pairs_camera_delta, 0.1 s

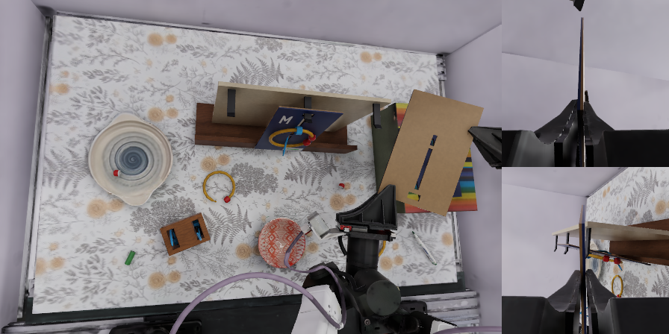R 422 -69 507, -65 -75 13, 15 4 99, 4. L 261 45 527, 8 -100 3, -15 -4 -99, 4. Camera 702, 19 -12 -97

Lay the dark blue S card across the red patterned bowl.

R: position x=+0 y=+0 z=+0 rotation rx=+0.5 ry=+0.6 rz=+0.1 grip=-4 | L: position x=+1 y=-2 z=+6 rotation rx=+0.2 ry=+0.6 rz=-0.1 grip=-4
